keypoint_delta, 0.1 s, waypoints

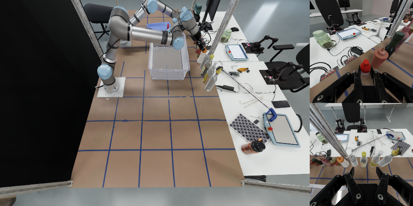R 388 663 904, 64 77 0, 1 0 -100, 75. L 501 922 1511, 59 64 -49, -64 0 -77, 31. Camera 995, -1 87 49, 100 1 0

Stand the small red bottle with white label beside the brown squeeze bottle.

R501501500499499505499499496 L502503498518500522479500475
